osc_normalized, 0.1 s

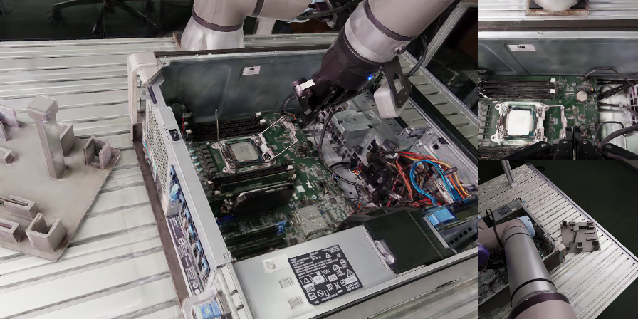R 345 35 120, -26 0 -97, -1 100 0, 0. Camera 696 -316 491, -55 39 -74, 36 91 21

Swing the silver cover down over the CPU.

[-0.012, 0.012, -0.030, 0.000, 0.000, 0.000, 1.00]
